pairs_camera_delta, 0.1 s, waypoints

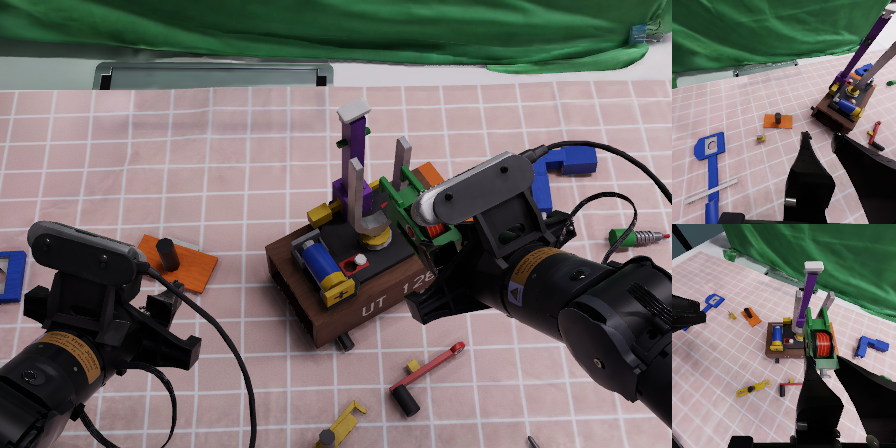R 92 18 730, -37 -18 91, 85 -45 26, 32. L -158 56 752, 27 -34 90, 94 27 -18, 29. Camera 861, 0 -49 -87

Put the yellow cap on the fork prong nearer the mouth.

R: position x=+0 y=+0 z=+0 rotation rx=+0.0 ry=+0.1 rz=+0.5 grip=-32 | L: position x=-33 y=-5 z=+29 rotation rx=+0.6 ry=-4.5 rz=-2.6 grip=+1
